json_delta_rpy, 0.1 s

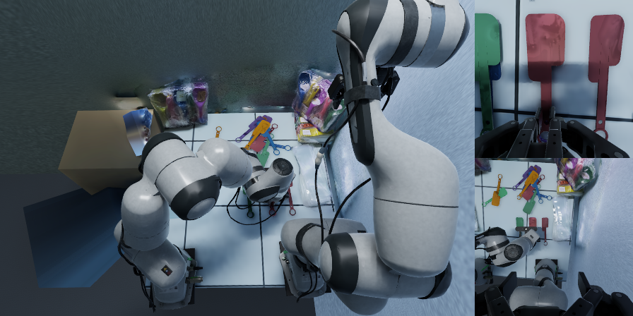R 271 -321 614, 0 0 -100, 0 -100 0, 90. L 229 -163 20, 0 1 -100, 1 -100 -1, 15. Camera -171 4 1183, 48 -2 -88, -7 -100 -1

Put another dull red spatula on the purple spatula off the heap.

{"left": {"grip": 0.32}}
